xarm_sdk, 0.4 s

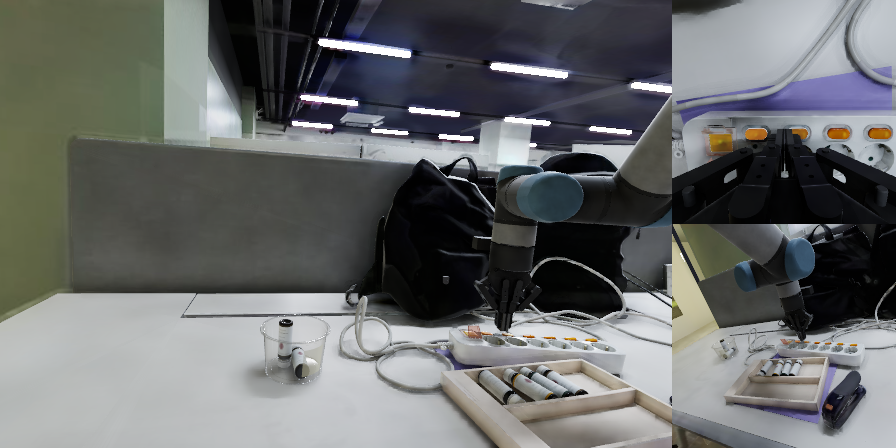R 597 -84 73, 0 0 -100, -20 -98 0, 1. Camera 33 383 312, 97 -20 -10, -19 -98 6
arm.set_servo_cartesian([596.6, -84.2, 73.1, -179.9, 0.0, -11.3])
arm.set_gripper_position(10)

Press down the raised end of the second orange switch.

arm.set_servo_cartesian([597.0, -84.3, 66.4, -179.9, 0.1, -11.3])
arm.set_gripper_position(0)
